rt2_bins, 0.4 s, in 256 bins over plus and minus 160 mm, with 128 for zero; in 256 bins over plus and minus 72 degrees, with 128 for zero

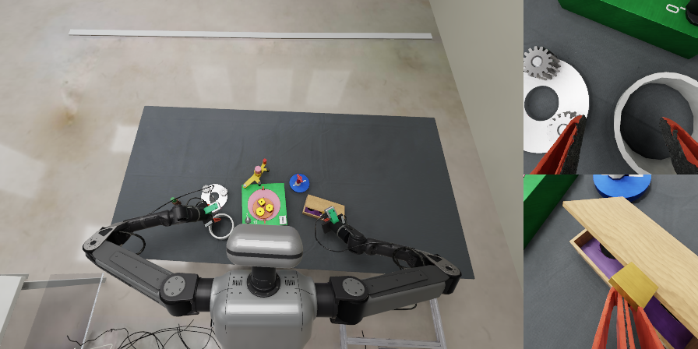R 313 -281 91, 60 33 -73, 47 -88 -1, 0. L 317 239 93, 23 -45 -86, -89 -46 0, 59. Camera 78 5 1225, 37 1 -93, 3 -100 0

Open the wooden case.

0 139 124 140 128 128 128 255 128 128 128 128 128 128 99
